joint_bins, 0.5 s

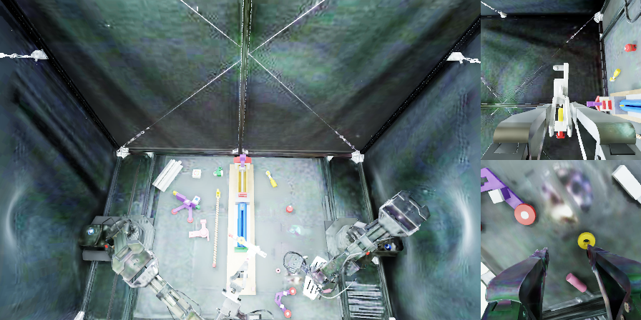R joints 38 -12 54 -2 37 69, -157 -276 60, -10 10 -99, 87 -48 -14, 40. L joints -39 34 -19 87 100 -15, -123 -18 289, 87 -49 -1, 0 1 -100, 21. Camera -208 17 1216, 45 -1 -89, 2 -100 2

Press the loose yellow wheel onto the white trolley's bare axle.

132 130 126 125 141 133 171 128 128 128 128 128 128 0
